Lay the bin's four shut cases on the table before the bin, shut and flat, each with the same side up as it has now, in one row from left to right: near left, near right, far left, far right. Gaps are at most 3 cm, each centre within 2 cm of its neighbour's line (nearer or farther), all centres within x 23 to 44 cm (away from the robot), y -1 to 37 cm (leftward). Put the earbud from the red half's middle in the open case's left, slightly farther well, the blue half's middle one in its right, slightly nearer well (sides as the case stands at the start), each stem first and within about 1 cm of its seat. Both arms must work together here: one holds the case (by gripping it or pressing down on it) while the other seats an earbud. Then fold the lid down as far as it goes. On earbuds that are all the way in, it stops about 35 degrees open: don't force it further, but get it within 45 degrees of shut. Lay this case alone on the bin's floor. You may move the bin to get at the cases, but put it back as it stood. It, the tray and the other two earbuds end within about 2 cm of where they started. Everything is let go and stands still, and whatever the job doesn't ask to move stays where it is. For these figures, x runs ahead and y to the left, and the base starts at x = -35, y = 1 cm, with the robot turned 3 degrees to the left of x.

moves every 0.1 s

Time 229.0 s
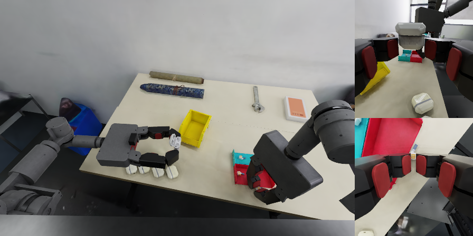C548 R578675312499600501535501406005e631601289 L499639339600501493493499400037e386618281 E500548

hold
R500500500 B500500500
hold
hold
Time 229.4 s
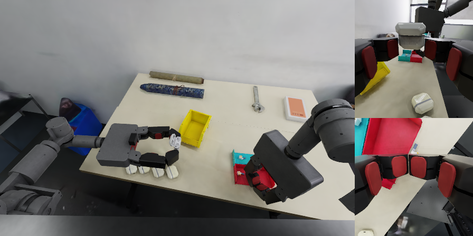C548 R578674312500600500535500406001e631600289 L499639339600501493493499400037e386618281 E500548

R500500500501500500505
hold
hold
hold
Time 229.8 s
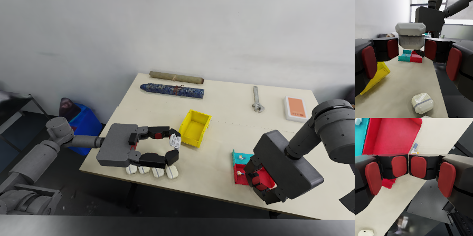C548 R578674312499600501535501406001e631600290 L499639339600501493493499400037e386618281 E500548

hold
R500496500
R500492500
R501490498500500500540
R501490497500500501540
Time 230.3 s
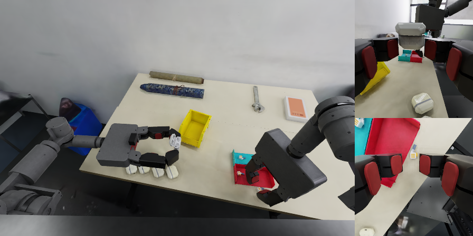C548 R578672312500600501534501406034e631600290 L499639339600501493493499400037e386618281 E500548

R502492494500500500540
R503494491500500500540
R504497489500500500540
R504499488500500500528
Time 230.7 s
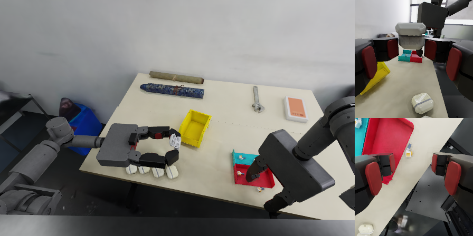C548 R579669308499600501534501406099e632600290 L499639339600501493493499400037e386618281 E500548

R505501489500500500512
R504502490
R502503493
R501503496e507497498
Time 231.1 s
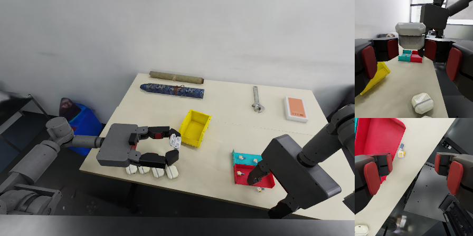C548 R581670304499600501534501406106e633601288 L499639339600501493493499400037e386618281 E500548

R501502498e506496500
hold
hold
hold
R505502500500497500500
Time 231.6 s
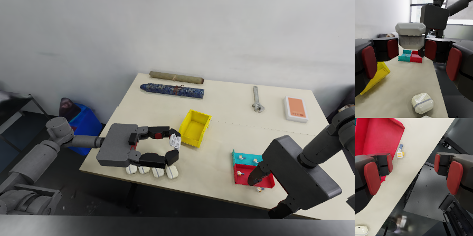C548 R581671304499600501535501406106e635600288 L499639339600501493493499400037e386618281 E500548

R509504500500495500500
R508504499500496500500
R505504497
R504503495
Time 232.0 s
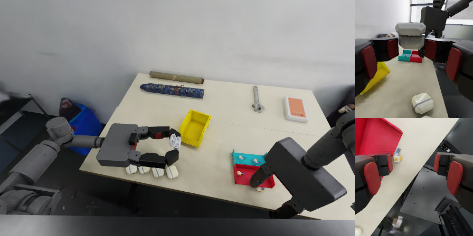C548 R584672303500600500539500408106e635603284 L499639339600501493493499400037e386618281 E500548

R503501492
R502500489
R502501487
R502499484 L500497500
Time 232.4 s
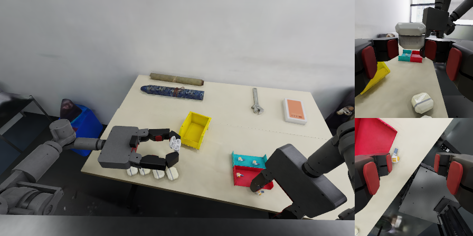C548 R581680296499600500539500408106e616622270 L496646336600501492492499400037e383620281 E500548

R502499490
R501498497 L500502499
R500498499e505498510 L500503499e500508496
Re509499516 L500507498e499514494
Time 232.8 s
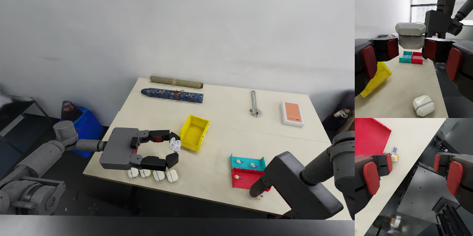C548 R584682296500600500539500408106e614624264 L498646339600500492492499400037e386614287 E500548

Re509500516 L501507498e497514494
Re509500516 L501505499e496515493
Re509499516 L500503499e496516491
Re509499516 Le496518489
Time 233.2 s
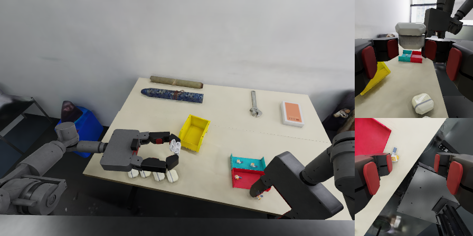C548 R584682296500600500539500408106e614624264 L498648339600500492492499400037e386614288 E500548

Re509499516 Le495518489
Re509499516 Le495518489
Re509499516 Le495518489
Re509499516 Le495518489
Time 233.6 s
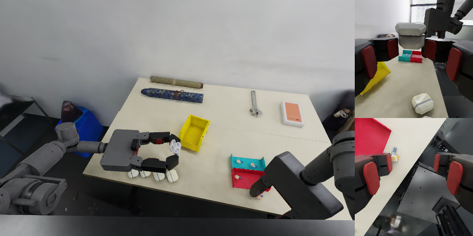C548 R584682296500600500539500408106e614624264 L498648339600500492492499400037e387614288 E500548

R501499501500497500495
R503499503500494499495
R502500502500496499489e516492508
R500500501500499500489e519491507
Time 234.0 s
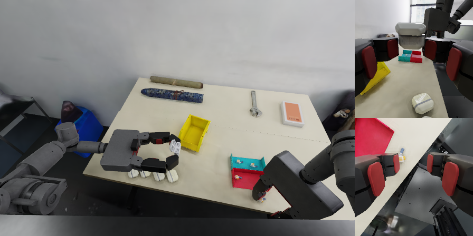C548 R584682297500600500542500409080e617622266 L498648339600500492492499400037e387614288 E500548

R501500500500500500505
R500499501500500500490
R498499504e513490509
R496500508500500500492e517486514
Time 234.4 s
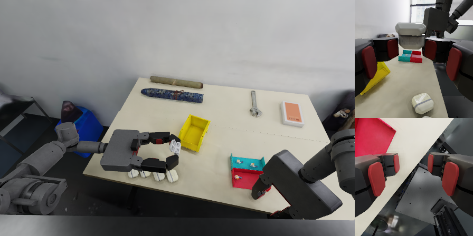C548 R584682298500600501543501410065e621620268 L498648339600500492492499400037e387614288 E500548

R496500510500500500489
R495500511500500500494
R495501510500500500489e507489511
R495501509500500500489e510488511
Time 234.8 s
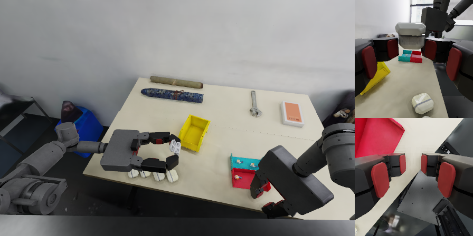C548 R582682302500600500543501410039e624616272 L498648339600500492492499400037e387614288 E500548

R497501506500500500489
R499501504
R500500502500500500489
Re504496503
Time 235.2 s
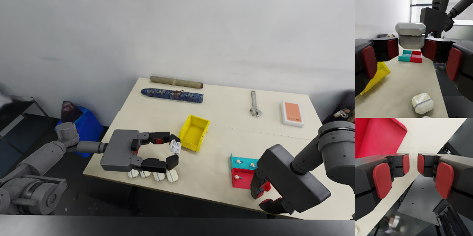C548 R581683303500600500543500410033e625615273 L498648339600500492492499400037e387614288 E500548

R500500500500500500505e504496502
hold
R500499500500500500511
hold
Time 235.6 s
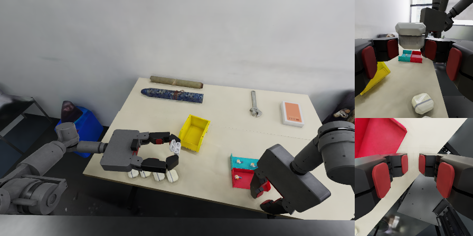C548 R581683303500600500543500410023e626614274 L498648339600500492492499400037e387614288 E500548

hold
R500500500500500500516
hold
hold
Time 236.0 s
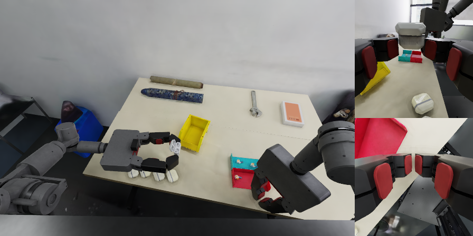C548 R581683303500600500543500410026e626614274 L498648339600500492492499400037e387614288 E500548

R500499500500500500518
hold
R500500500500500500507
hold
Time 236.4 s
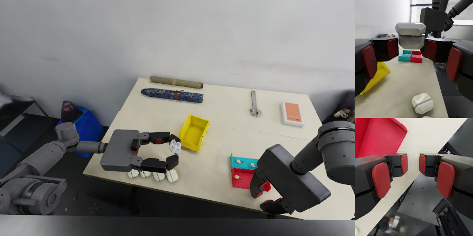C548 R581683303500600500543500410025e626614274 L498648339600500492492499400037e387614288 E500548

hold
R500499500500500500514
hold
hold
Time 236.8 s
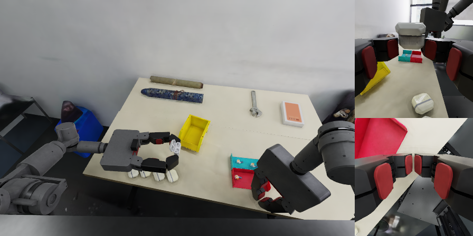C548 R581683303500600500543500410025e626614274 L498648339600500492492499400037e387614288 E500548

R500500500500500500519
hold
R500499500500500500508
hold
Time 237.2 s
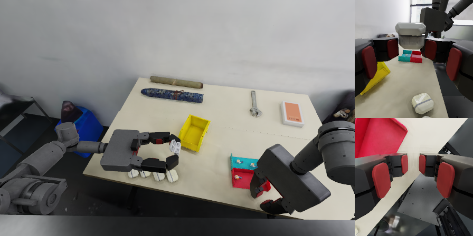C548 R581683304500600500543500410025e626614274 L498648339600500492492499400036e387614288 E500548

hold
R500500500500500500514
hold
hold
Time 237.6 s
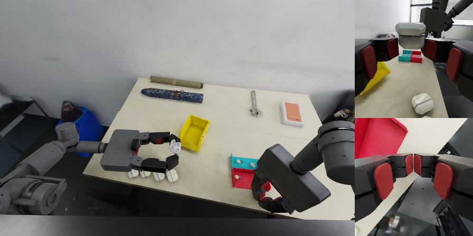C548 R581683304500600500543500410023e626614274 L498648339600500492492499400036e387614288 E500548

R500499500500500500517
hold
hold
R500500500500500500510
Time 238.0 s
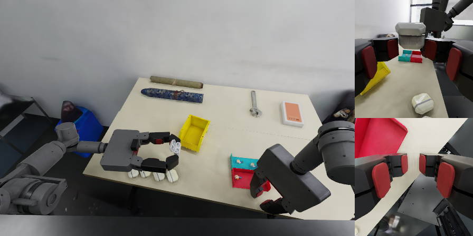C548 R581683304500600500543500410028e626614274 L498648339600500492492499400036e387614288 E500548

hold
R500499500500500500511
hold
hold
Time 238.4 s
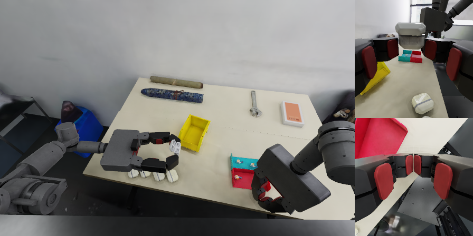C548 R581683304500600500543500410024e626614274 L498648339600500492492499400036e387614288 E500548

R500500500500500500516
hold
hold
R500499500500500500509
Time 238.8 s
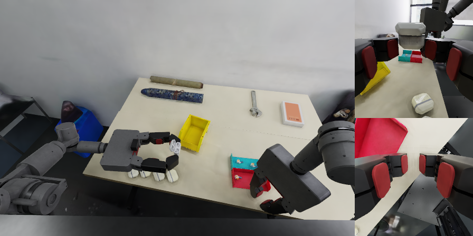C548 R581683304500600500543500410029e626614274 L498648339600500492492499400036e387614288 E500548

hold
R500500500500500500508
hold
hold
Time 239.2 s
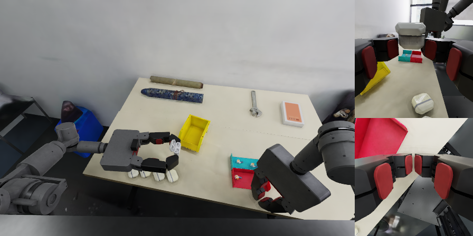C548 R581683304500600500543500410025e626614274 L498648339600500492492499400036e387614288 E500548

R500499500500500500514
hold
hold
R500500500500500500517
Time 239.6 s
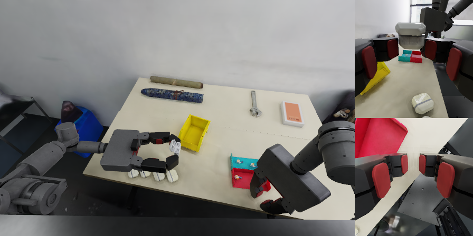C548 R581683304500600500543500410033e626614274 L498648339600500492492499400036e387614288 E500548

hold
hold
R500499500500500500510
hold
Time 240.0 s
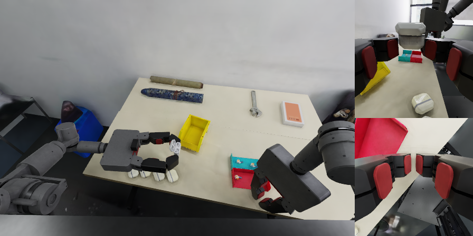C548 R581683304500600500543500410028e626614274 L498648339600500492492499400036e387614288 E500548

R500500500500500500510
hold
hold
R500499500500500500515
